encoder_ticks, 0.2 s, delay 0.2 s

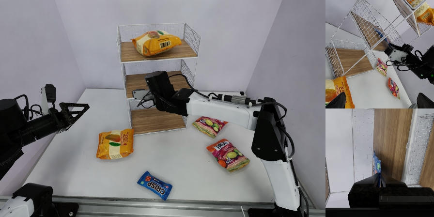R joints 57 124 112 -13 47 -77, 422 32 275, 95 13 -29, -27 -13 -95, 4. L joints -8 27 33 -14 31 -42, 224 278 306, 77 -63 -13, -37 -60 71, 84. Camera -165 7 668, 75 1 -66, 2 -100 1
2700,3455,3322,1905,2587,1176,4,1959,2353,2424,1884,2404,1571,84

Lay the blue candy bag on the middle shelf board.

2692,3451,3304,1926,2566,1177,0,1959,2353,2424,1884,2404,1571,85
